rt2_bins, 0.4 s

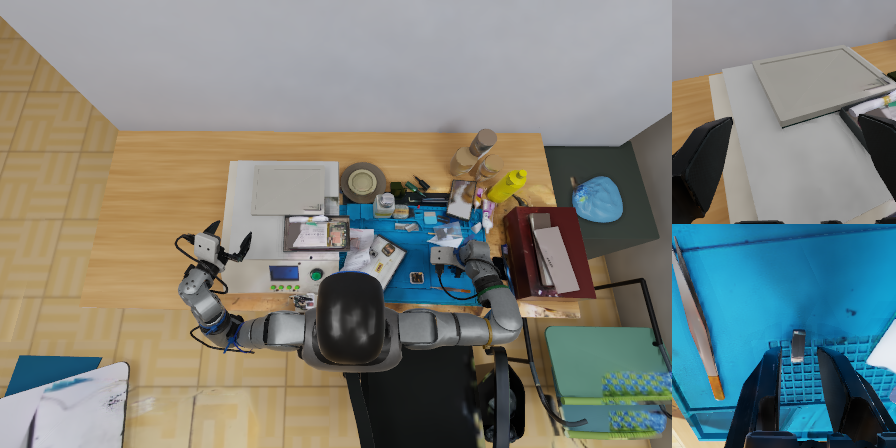R 180 -322 19, -2 0 -100, 99 -14 -2, 23. L 233 278 228, 89 -35 -28, -36 -93 3, 82. Camera -11 41 1025, 31 -1 -95, -1 -100 1

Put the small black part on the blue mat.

0 127 127 122 128 128 128 186 128 128 128 128 128 128 0
